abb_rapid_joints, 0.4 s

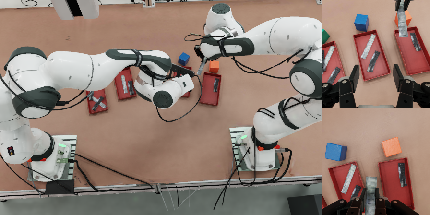R joints 11 -8 20 -143 3 136 55, 396 -283 180, 2 1 -100, -44 -90 -2, 19. L joints -70 22 -4 -109 67 144 -100, 268 -149 208, 62 -30 -72, -44 -90 -1, 57. Camera -308 -25 1214, 40 -2 -92, -5 -100 0
T_ROB_R: MoveAbsJ [11.1,-7.8,20.1,-142.7,3.1,136.3,54.5], vmax, fine, tool0;
T_ROB_R: g_MoveTo 18.8;
T_ROB_L: MoveAbsJ [-69.6,22.1,-4.4,-109.2,66.6,144.0,-100.1], vmax, fine, tool0;
T_ROB_L: g_MoveTo 57.5;

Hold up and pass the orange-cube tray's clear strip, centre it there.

T_ROB_R: MoveAbsJ [10.1,-7.2,20.7,-140.8,3.0,133.6,54.8], vmax, fine, tool0;
T_ROB_R: g_MoveTo 0.0;
T_ROB_L: MoveAbsJ [-69.9,37.7,-4.9,-88.3,64.5,141.4,-94.4], vmax, fine, tool0;
T_ROB_L: g_MoveTo 57.9;
